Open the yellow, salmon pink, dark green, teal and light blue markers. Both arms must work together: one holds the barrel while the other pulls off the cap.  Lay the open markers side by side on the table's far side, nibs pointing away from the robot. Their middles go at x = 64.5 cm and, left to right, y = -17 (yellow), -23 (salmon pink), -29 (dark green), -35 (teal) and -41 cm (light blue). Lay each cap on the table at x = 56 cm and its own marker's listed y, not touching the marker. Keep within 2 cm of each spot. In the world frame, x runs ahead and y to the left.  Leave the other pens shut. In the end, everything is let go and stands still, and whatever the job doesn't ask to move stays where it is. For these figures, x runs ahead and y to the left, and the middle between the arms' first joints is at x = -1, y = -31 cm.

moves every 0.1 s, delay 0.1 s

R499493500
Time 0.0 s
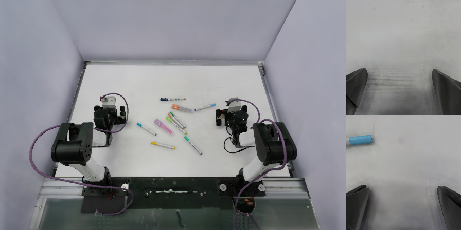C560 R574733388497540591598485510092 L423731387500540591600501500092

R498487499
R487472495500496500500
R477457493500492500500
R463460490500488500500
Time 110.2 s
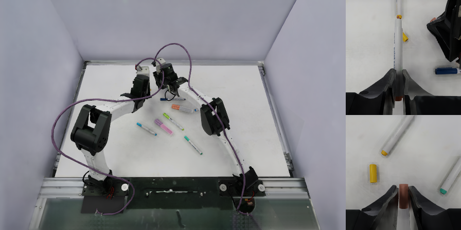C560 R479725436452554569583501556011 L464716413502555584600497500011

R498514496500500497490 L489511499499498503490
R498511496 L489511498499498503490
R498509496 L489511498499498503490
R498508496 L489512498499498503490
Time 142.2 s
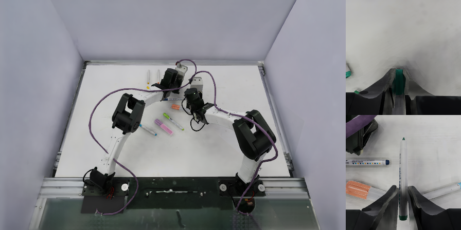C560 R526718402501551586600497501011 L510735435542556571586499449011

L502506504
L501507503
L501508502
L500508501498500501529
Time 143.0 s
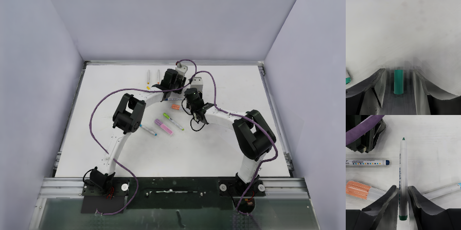C560 R526718402501551586600497501011 L511735436543553573586499449039

L499508499497500501500
L499508499497500501500
L499506498
L499504499
L499491499500500500500
L500478500502500499500
L500463500504500498500
L500449501506500497500
L500440502507500496500
L497433498508500495500
L493432493508500495500
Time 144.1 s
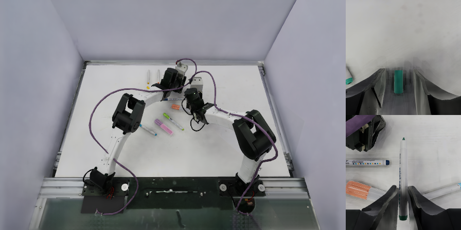C560 R526718402501551586600497501011 L511732436544552573586499449039

L482445482506501496500
L475456475504501497500
L473464476504501498500
R499500504 L470465478504501497500
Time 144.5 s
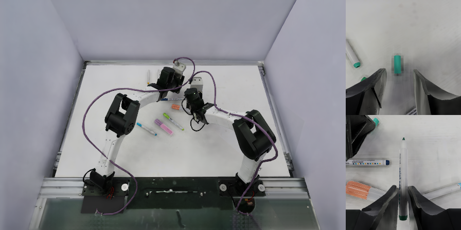C560 R526718402501551586600497501011 L507725429546552572585499447039

R497500508 L468464479505501497500
R496499512 L465464476505501497500
R495495512 L474463485506501497500
R493489523 L475463484506501497500
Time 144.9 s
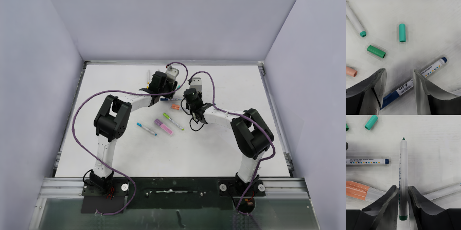C560 R525720403501552585600496501011 L498724419546555569584498446039

R491488532 L475467482506501497500
R489489540 L468473473504501498500
R494495530 L474473481504501498500
R497497530 L479471488505501497500
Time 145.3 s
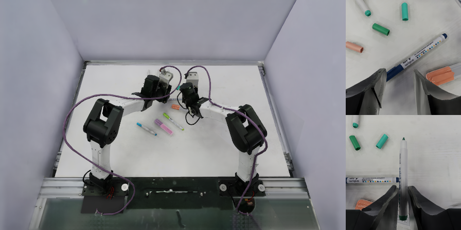C560 R520718411500549587600499500011 L490722410547556568583497445039

R495497534498499499490 L482474490506501497500
R491494543 L480481484504501498500
R494496533 L482482488504500498500
R496498531498498499490 L488480496505500498500
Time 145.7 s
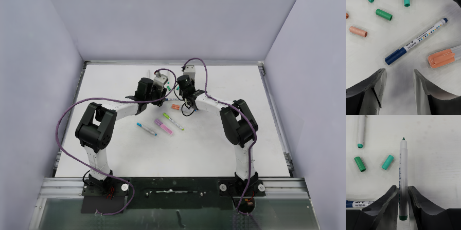C560 R517717423501549587600500499011 L485721405548557567582497443039

R495497533498497499490 L492481501506500497500
R491495543 L493486501505500498500
R496496534 L493487501505499498500
R497498532498498498490 L494485503505499498500
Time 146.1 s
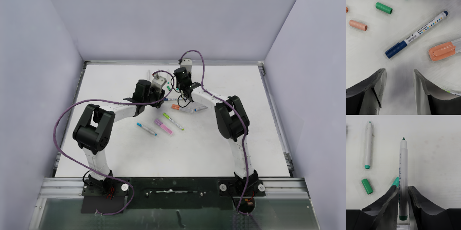C560 R513716434500547588600501500011 L484722403549557567582497443039

R497499532497498498490 L495485505505499498500
R492495540498498499490 L495487505505499498500
R494500539497498499490 L495488505505499498500
R498507533495498497490 L495489504504499498500
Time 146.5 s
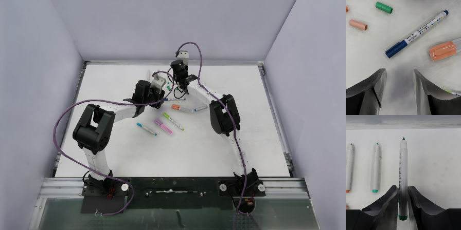C560 R508715446499546589600502500011 L484722403549556567582497443039

R504519519493498496490 L495489504504499498500
R507528507491498495490 L495489504503499498500
R510536497489498494490 L494490504503499498500
R508531498492498496490 L494490504503499499500
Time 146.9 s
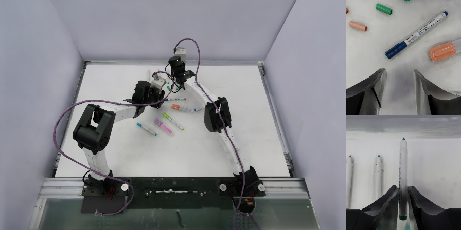C560 R507721453500548587600500500011 L484722403550555567582497442039

R507520500494498498490 L494490504503498499500
R507514501496498498490 L494490503503498499500
R507513502497498499490 L494490503503498499500
R507510502498499499490 L494491503503498499500
